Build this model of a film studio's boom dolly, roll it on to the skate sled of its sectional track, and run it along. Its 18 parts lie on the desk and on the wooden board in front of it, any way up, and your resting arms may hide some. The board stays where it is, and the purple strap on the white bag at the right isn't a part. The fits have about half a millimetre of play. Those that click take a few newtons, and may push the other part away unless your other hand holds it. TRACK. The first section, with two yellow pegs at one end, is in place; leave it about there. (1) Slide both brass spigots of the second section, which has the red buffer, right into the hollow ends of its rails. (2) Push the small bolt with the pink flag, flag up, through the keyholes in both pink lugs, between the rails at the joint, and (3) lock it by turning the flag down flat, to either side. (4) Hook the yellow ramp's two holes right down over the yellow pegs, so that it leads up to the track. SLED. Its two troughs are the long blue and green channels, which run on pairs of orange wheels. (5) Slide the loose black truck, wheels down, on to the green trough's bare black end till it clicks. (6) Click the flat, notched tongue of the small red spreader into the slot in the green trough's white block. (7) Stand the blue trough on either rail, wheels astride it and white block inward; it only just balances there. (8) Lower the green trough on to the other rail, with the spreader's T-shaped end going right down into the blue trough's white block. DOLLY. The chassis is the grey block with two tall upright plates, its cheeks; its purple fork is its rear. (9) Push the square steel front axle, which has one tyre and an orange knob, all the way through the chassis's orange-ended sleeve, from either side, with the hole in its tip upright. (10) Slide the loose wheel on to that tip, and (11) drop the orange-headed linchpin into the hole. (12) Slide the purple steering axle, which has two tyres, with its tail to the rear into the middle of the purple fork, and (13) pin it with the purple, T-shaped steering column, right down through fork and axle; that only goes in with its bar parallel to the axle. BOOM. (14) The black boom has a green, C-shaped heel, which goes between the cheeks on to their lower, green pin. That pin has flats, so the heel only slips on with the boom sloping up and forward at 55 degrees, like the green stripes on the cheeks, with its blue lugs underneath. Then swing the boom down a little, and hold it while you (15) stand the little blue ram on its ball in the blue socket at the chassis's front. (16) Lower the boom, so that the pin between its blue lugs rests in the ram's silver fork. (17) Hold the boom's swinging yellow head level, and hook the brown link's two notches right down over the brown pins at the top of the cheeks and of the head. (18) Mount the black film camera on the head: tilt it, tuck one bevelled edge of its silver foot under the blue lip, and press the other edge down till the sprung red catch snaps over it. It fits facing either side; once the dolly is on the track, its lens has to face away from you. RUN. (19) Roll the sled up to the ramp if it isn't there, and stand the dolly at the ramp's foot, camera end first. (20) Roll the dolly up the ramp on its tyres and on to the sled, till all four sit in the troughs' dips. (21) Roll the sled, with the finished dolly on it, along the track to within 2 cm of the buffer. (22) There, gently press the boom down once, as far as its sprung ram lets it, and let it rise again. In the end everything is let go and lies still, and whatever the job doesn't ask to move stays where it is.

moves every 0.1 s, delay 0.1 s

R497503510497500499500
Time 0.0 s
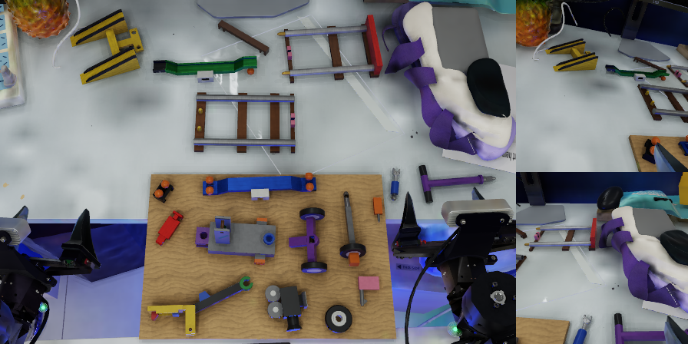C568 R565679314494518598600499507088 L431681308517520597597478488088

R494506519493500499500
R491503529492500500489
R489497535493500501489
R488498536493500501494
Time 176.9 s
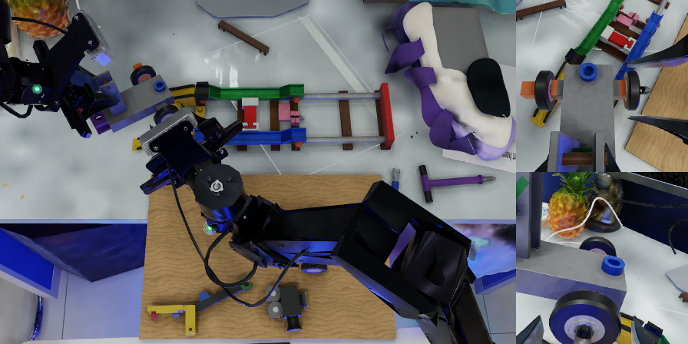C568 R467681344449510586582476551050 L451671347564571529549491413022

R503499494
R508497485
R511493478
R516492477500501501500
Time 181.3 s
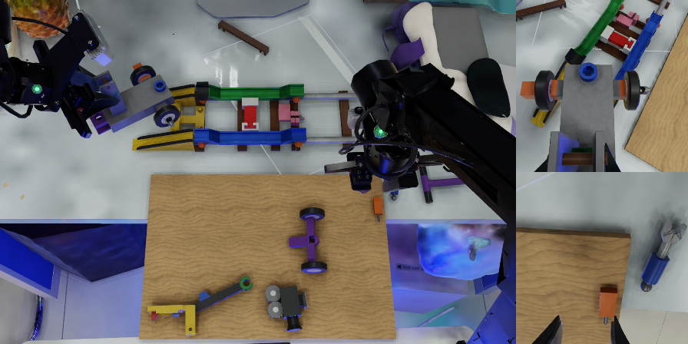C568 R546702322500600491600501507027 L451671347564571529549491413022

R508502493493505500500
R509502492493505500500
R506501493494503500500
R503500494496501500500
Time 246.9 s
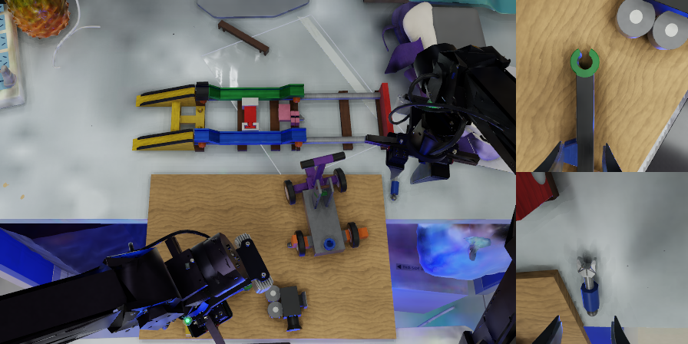C568 R558705327486598485598512483027 L486704281522597512545501411023

R498508499499501500494 L504506501
R498508499500501500494 L504506501
R497510499 L504508501
R497509499 L504507501
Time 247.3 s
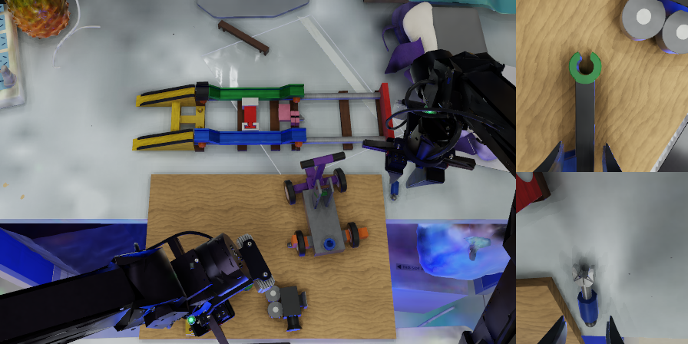C568 R558708327486598484598512483022 L486707282521597512546501411023

R498507500 L504505500
R499506499 L504504500
R499507499 L504505500
R499505499499500500478 L503504500499501498477
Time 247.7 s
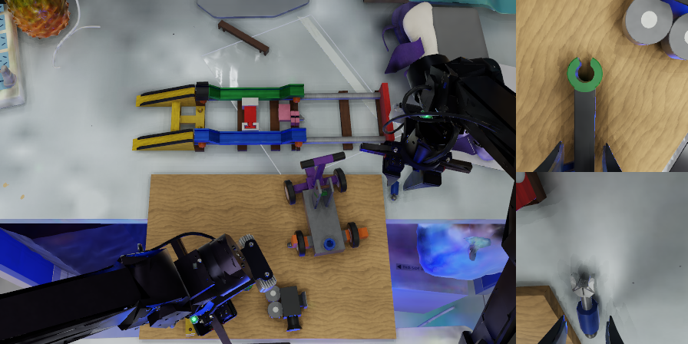C568 R557710326486598485598512483022 L487709282521597512546501411023

R499503500499501500478 L502502500500501498477
R499501500500501500489 L502500499500501499489
R499501500500500500489 L502500499500501499489
R499501500500500500489 L502500499499501500489
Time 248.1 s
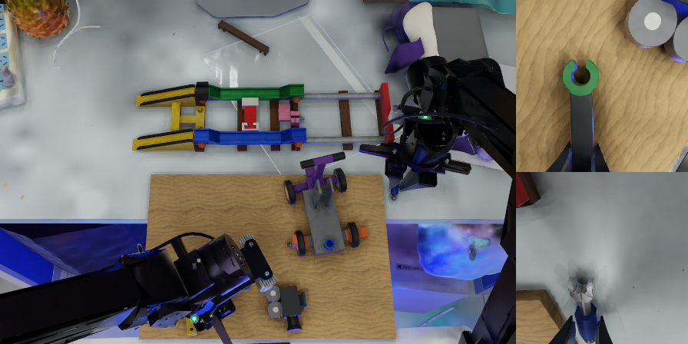C568 R557711326486598484598512483012 L487710283522597512546501411012

L502500499
hold
hold
hold
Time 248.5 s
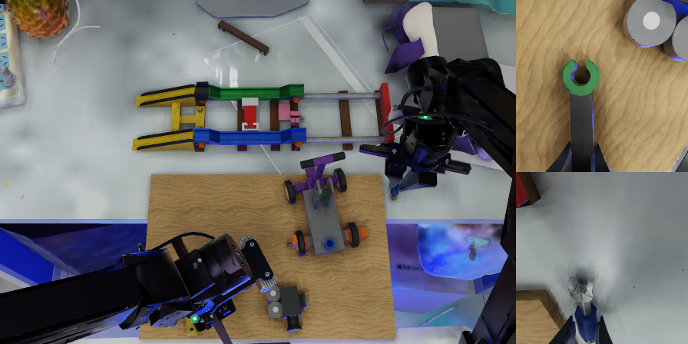C568 R557711326486598484598512483011 L487710282522597512545500411012

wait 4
R500498500 L500496499
R500495500 L500493499
R500485500 L499482500
R500475499501499501490 L498473500
R499475495504495505490 L500473500497496499490
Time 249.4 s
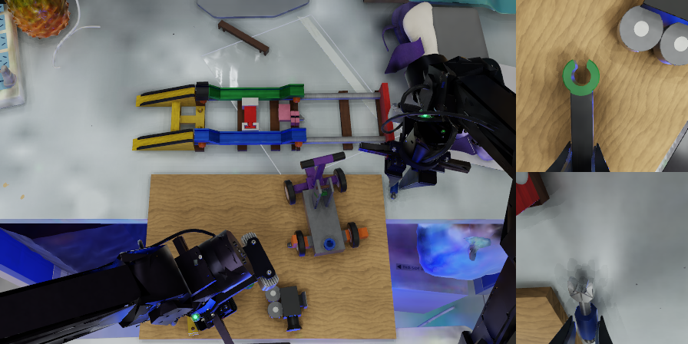C568 R557709327485598485598512483011 L488706282523597511545499411012

R499480491506492508490 L502478499494492497490
R499487488508489511490 L505485499491488495490
R498490488510487512490 L508488500489486494490
R496491489511486512490 L509489501488485493490
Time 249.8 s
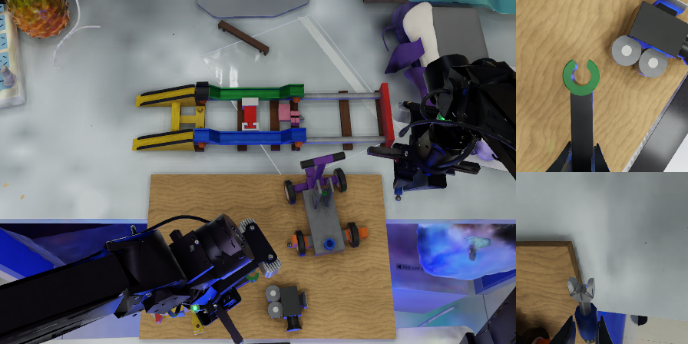C568 R557703323476597490597523493011 L490698283528596506553490416012

R495491490512485512490 L510490501488484492490
R495490491513485512490 L510490501489484492490
R495490491513485512490 L512490501489484492490
R494490491513485512490 L513489502489484491490
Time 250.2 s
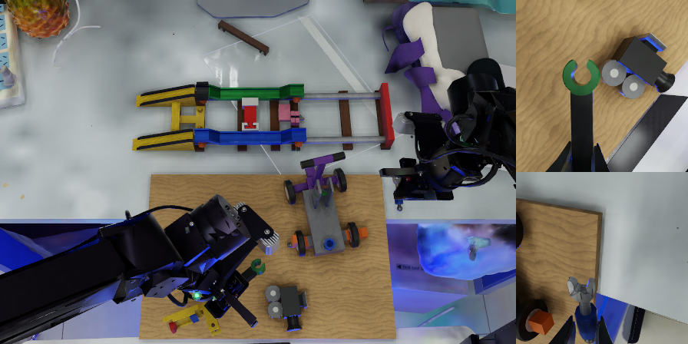C568 R555700318462593497592538513011 L494695283537593499566473430012

R494491490513485512490 L513489503489484491490
R493491490513485512490 L513489503490484491490
R493491490513485511490 L513489503490484491490
R492490490514485512490 L513489504489483491490
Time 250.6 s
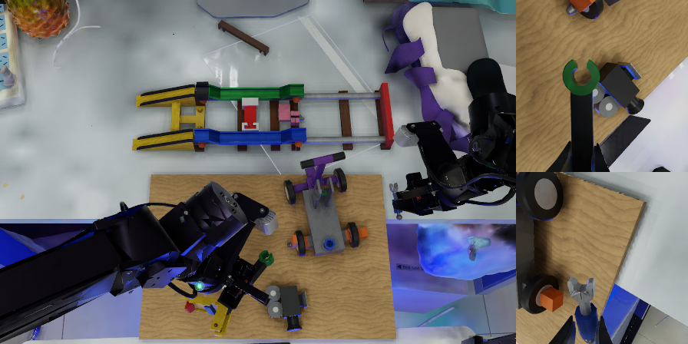C568 R554698314449586502582547533011 L498692284548588495574457448012

R492490490514485512490 L512489504489483491490
R491490490514486513490 L512489504489484491490
R490490490514486513490 L512488505489484490490
R489491489513486513490 L513488505489484490490
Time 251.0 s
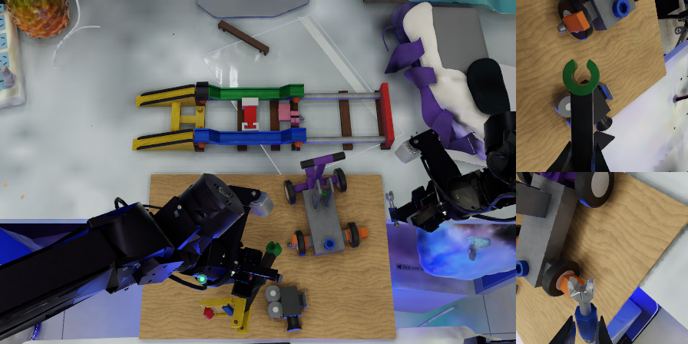C568 R551696310436577505567552554011 L503689285558581495577443469012

R489491490514487513490 L513488505489484490490
R489491490514487514490 L513489505489484490490
R489491491514488514490 L512489506489484490490
R487491491514488514490 L513488507488484490490
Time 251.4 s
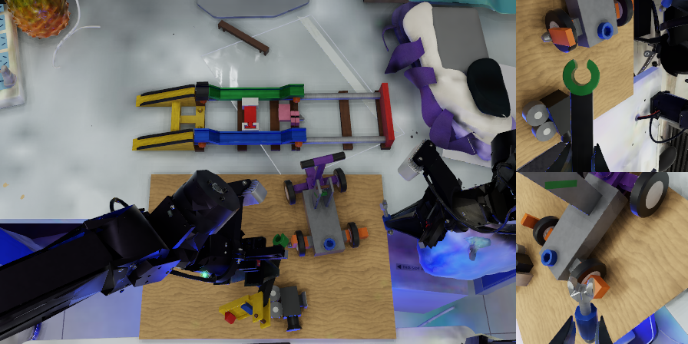C568 R548694306424565505549551571011 L507686287568573497573432493012

R486491492514488514490 L513488508488484490490
R486492493513488515490 L513488508488485490490
R486492493513489515490 L513488507488485490490
R485492494513490515490 L513488508488485489490
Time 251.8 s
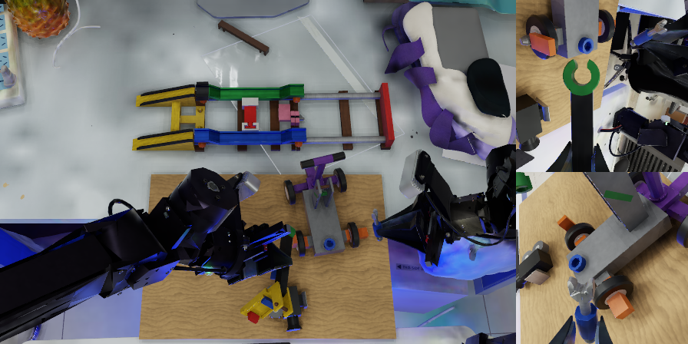C568 R544693303414551502529545584011 L511683290576565502564425516012

R484492495514490515490 L513489508488485489490
R483493496514489515490 L513489508488485489490
R483494496514489515490 L513489509488485489490
R483494498514490514490 L513490510488485489490
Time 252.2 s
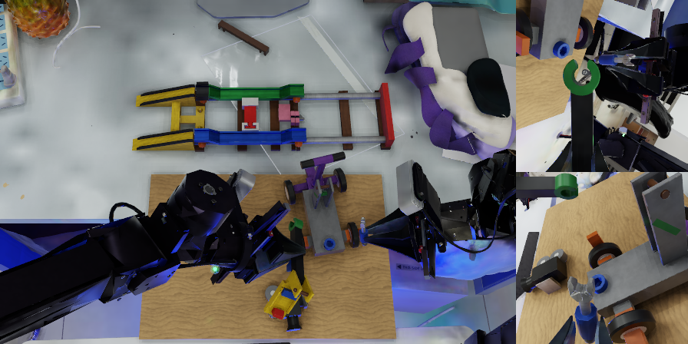C568 R538693301407536495509535593011 L516680292583555507549421538012

R482494499514490513490 L513490511488485489490
R481495501513490512490 L512490511488486488490
R481497501513489512490 L512490512488486488490
R484497501511492510490 L512490512488486488490
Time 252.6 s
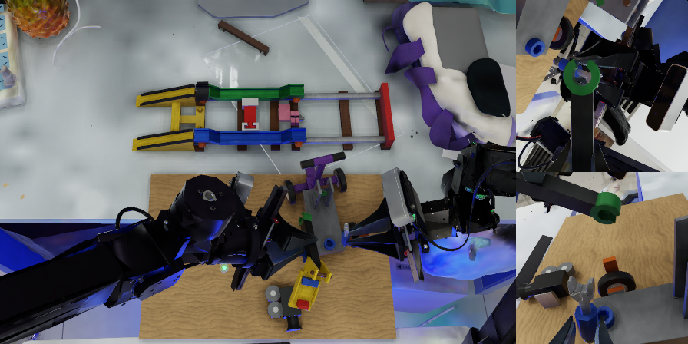C568 R532693300404523485489520597011 L520678295588546514531423556012

R488496501508494508490 L513490512488485488490
R494496501504498504490 L513490513488485488490
R498496501 L512491513489486489490
R500496501 L507492510492490492490
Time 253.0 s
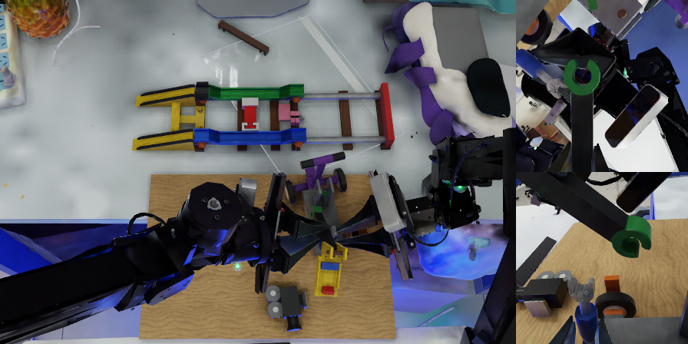C568 R528693300404517479481510598011 L525677299590536523511430571012

R500496501 L506493508494492493490
R500496501 L506493507494492493490
R500496501 L506494508494492493490
R500496501 L506493508495492493490
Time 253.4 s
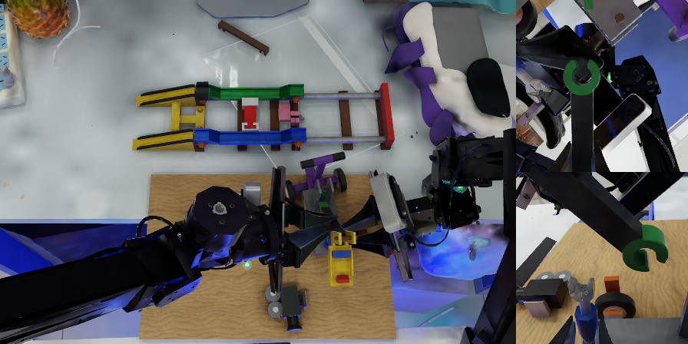C568 R528693300404517479481510598011 L527676301591532528499436577012

R500497501 L506494508495492494490
L506493507495493494490
L504493507497494495490
L502492505499496496490
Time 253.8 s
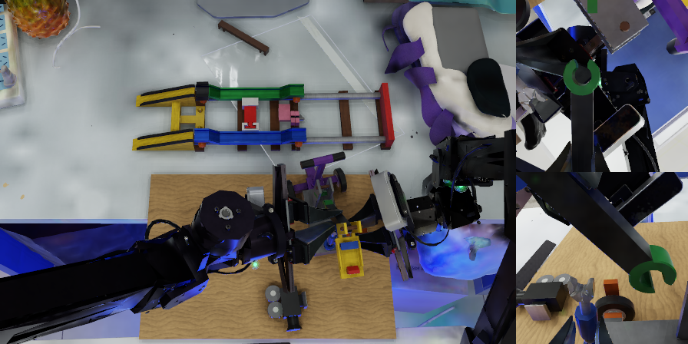C568 R528692300403516480481510598011 L529676303590529533490442580012

L501493503500498497490
L501493503
L501494503
L500494503
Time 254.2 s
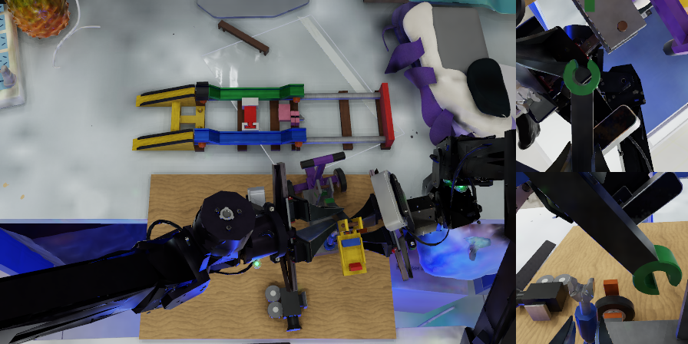C568 R528692300403516480481510598011 L530675303590528534488442581012

L500495502
L500497502
L500497501
L500498501
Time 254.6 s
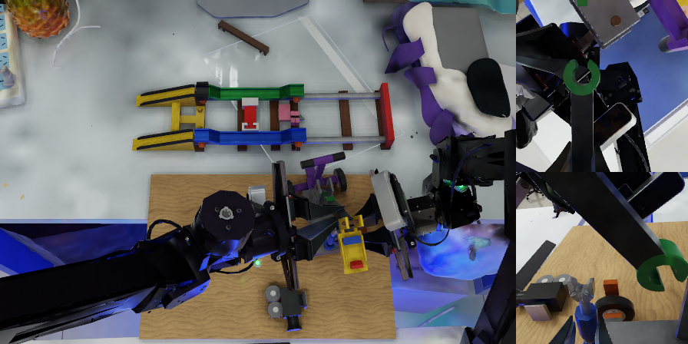C568 R528692300403516480481510598011 L530675304590527534487442581012

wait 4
R500502499
R500503500 L500501500
R500505500501499500490 L499503501
R500507501 L499504502
R500507500 L499507503
R500507499 L499510502
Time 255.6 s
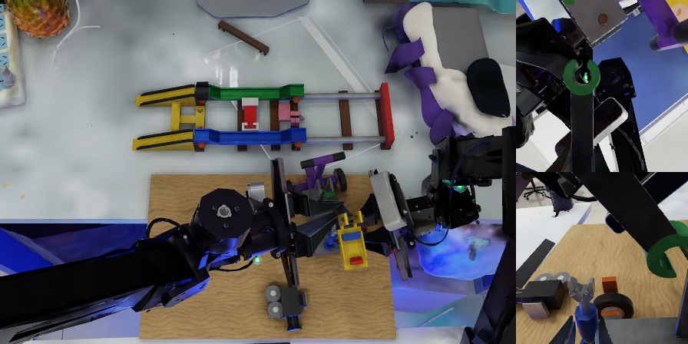C568 R528693300403516480481510598011 L529674305590525536485442580012

R500507499 L499509500
R500506499 L499507499
R500506499 L500505499
R500506499 L500505498
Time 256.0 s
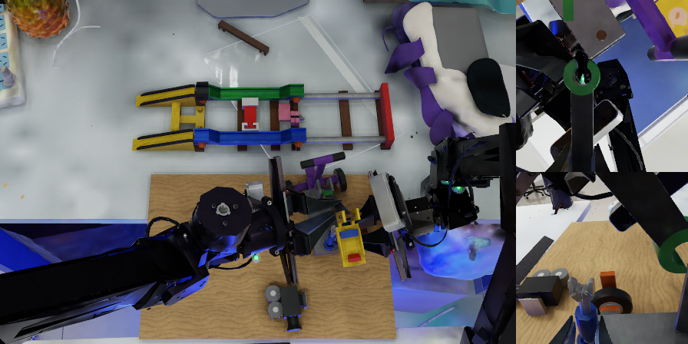C568 R528695300403516480481510598011 L529675306590525536484442580012

R500505499 L500505497
R500504498 L500505497
R500504498 L500504498
R500503499 L500502499
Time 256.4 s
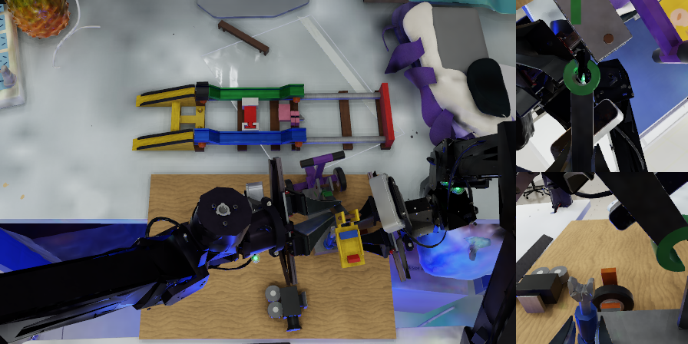C568 R528696300403516480481510598011 L529676306590526535485442580012

R500503499
R500503499
R500502499
hold
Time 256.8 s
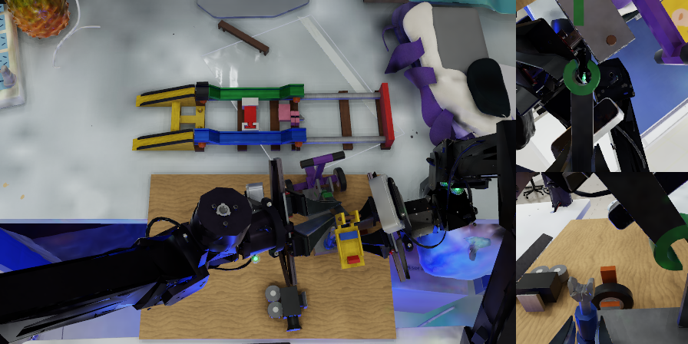C568 R528696300403516480481510598011 L529676306590526535486442580012

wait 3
L500501500
L500502500
L500503501
L500502502
L500502503
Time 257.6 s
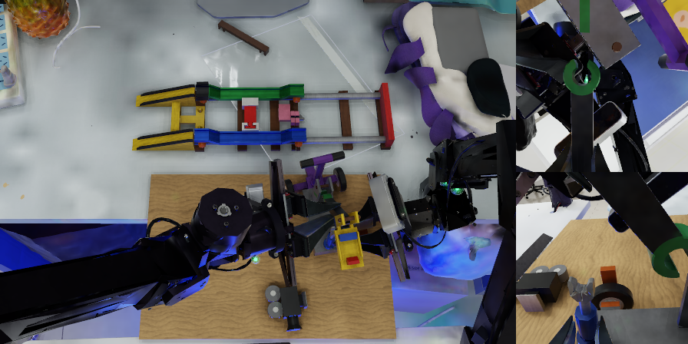C568 R528696300403516480481510598011 L529677306590527535486443581012

L500502502501501499490
L499503503
L499503504
L500503504
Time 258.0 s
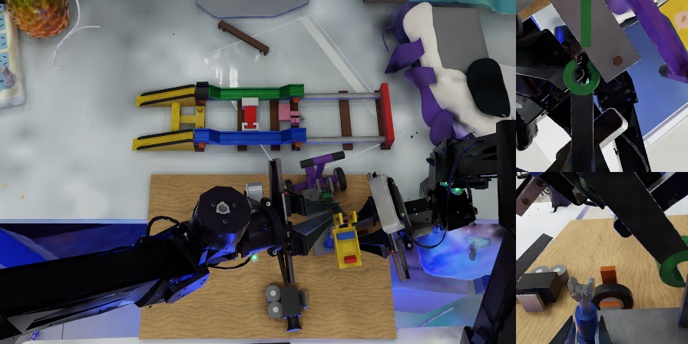C568 R528696300403516480481510598011 L529679306590527534487442581012

L500503504
L499504505
L499504505
L499503504
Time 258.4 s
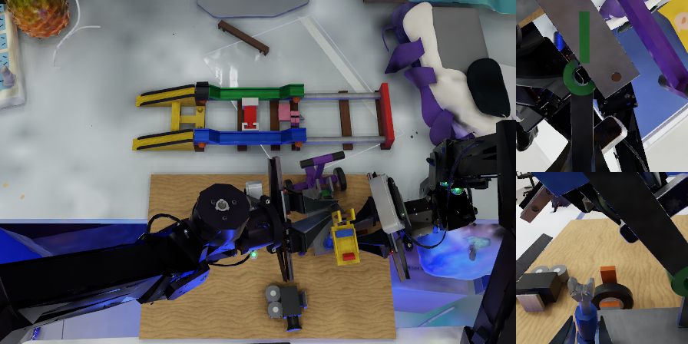C568 R528696300403516480481510598011 L529681308590526534487442581012

L500502503
hold
hold
hold
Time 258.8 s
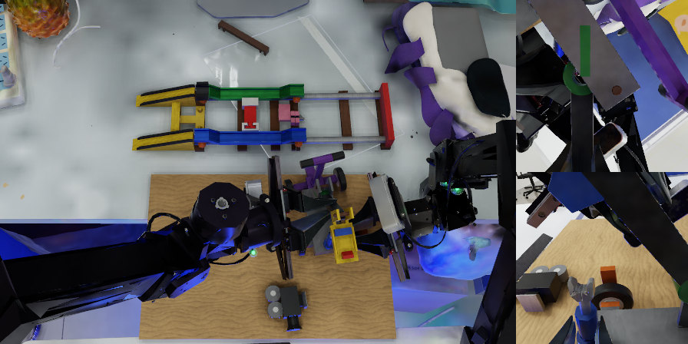C568 R528696300403516480481510598011 L529682308590526534487442581012

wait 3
L500500501501499499490
L499501502
L499502502
L499502503
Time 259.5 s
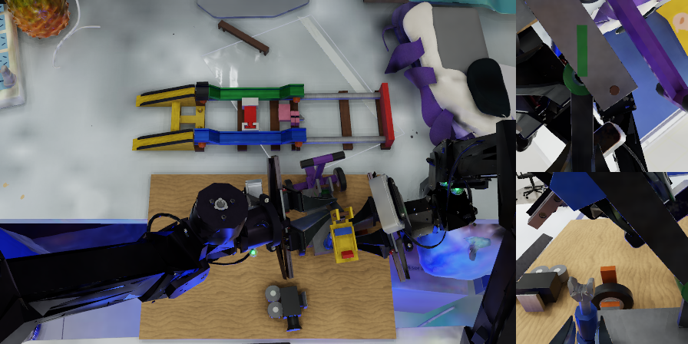C568 R528696300403516480481510598011 L528682309591525534486442580012

L499503503
L499504503
L500504503
L500505503
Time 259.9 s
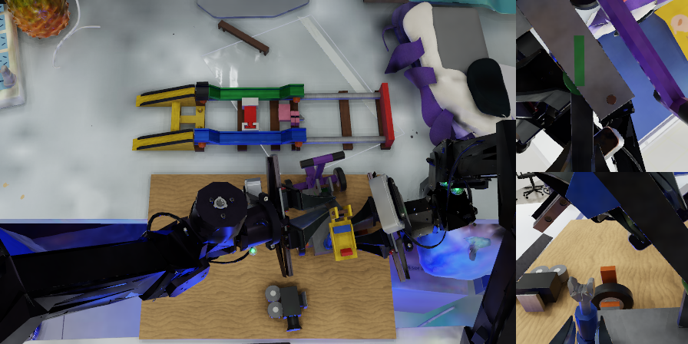C568 R528696300403516480481510598011 L528683310590525535485442580012

L499504503
L500504502
L500503502
L500503502
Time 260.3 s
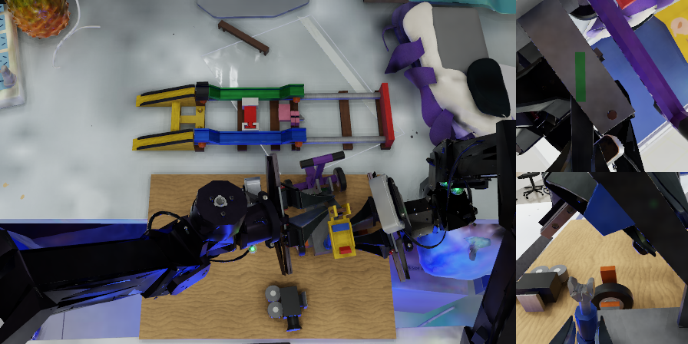C568 R528696300403516480481510598011 L528684311590525535485442580012

hold
hold
hold
hold
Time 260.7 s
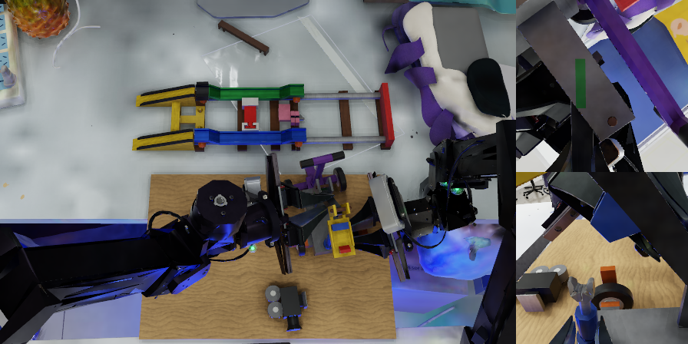C568 R528696300403516480481510598011 L528685311590525535485442580012

L500501499503500500490
L500502498506500501490
L500503497510500501490
L501503496513499502490
L501504496515499502490
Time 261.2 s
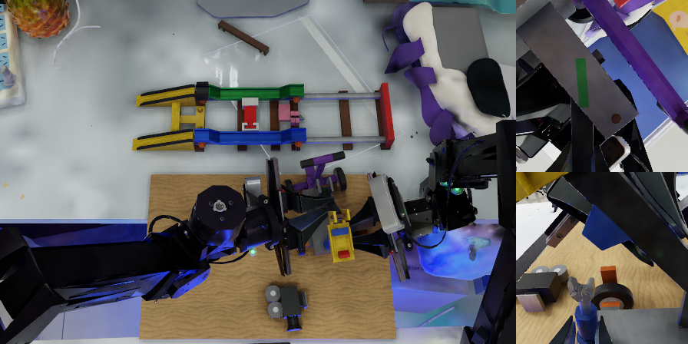C568 R528696300403516480481510598011 L528685310590523536487435575012

L500504496515499502490
L500504497516499502490
L500504497516499502490
L500503498513499502490
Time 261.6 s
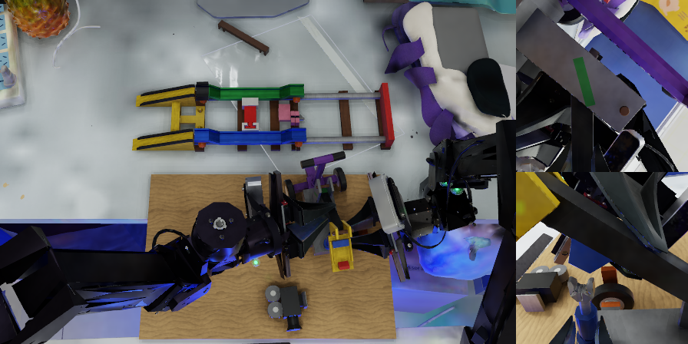C568 R528696300403516480481510598011 L529687309590518540489422561012

L500502498510499501490
L500501499505499501490
hold
hold
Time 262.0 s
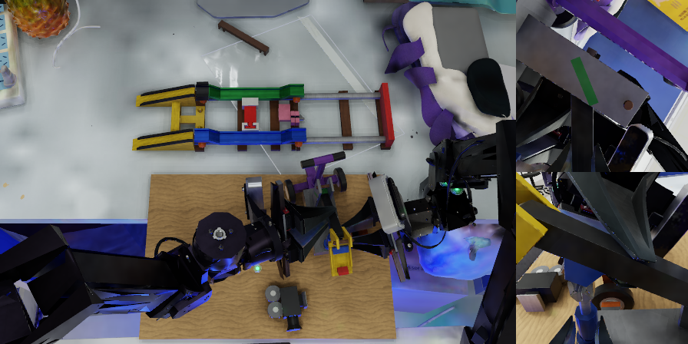C568 R528696300403516480481510598011 L529688308589516542490415552012

hold
L499500500502499500490
L499501500503500500490
L500501500504500501490
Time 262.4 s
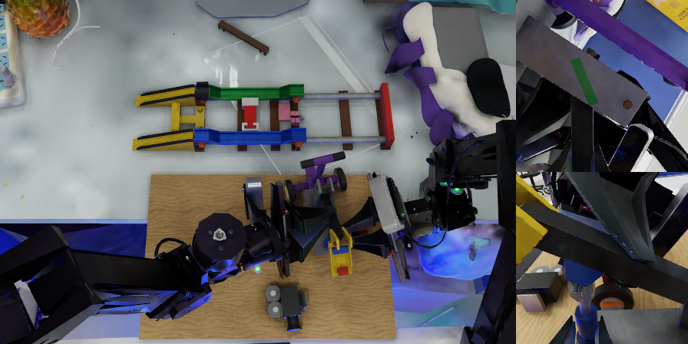C568 R528696300403516480481510598011 L529688308589515543490415551012

L500502500505500501490
L500502499506500501490
L500502498506500501490
L499502499507500501490
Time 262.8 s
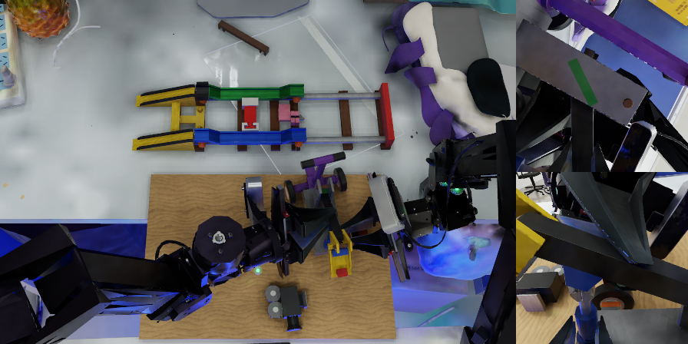C568 R528696300403516480481510598011 L529688308589514543491412546012

L499503499507500501490
L499503500505500501490
L499503500504499501490
L499502500
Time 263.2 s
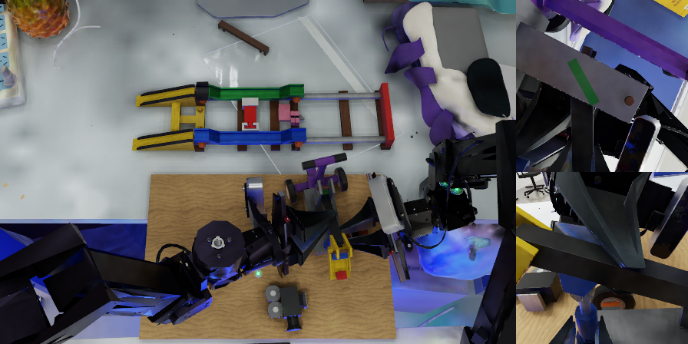C568 R528696300403516479481509598011 L529689307589512544492409540012

L499502501
L499502501
L499502501
L499502501
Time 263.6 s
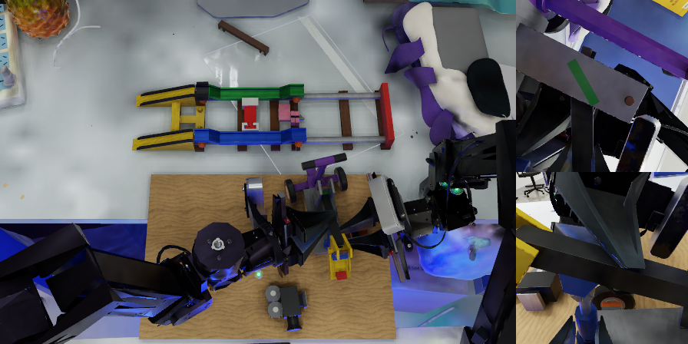C568 R528696300403516479481509598011 L529689307589511544492408539012

L499502501
hold
hold
L499501500500500500514
L500501500500500500508
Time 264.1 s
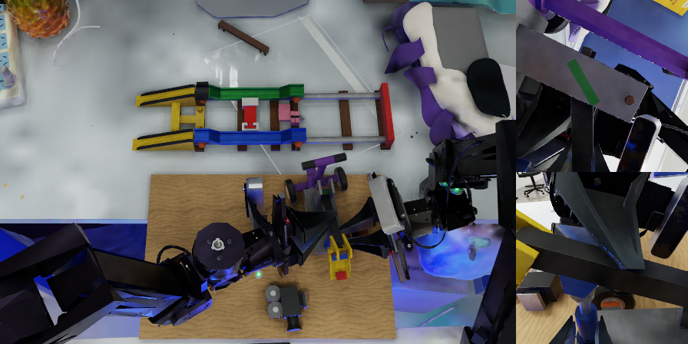C568 R528696300403516479481509598011 L529689307589511544493408538012

L500501500499500500505
L501499499
L501498499
L501498499
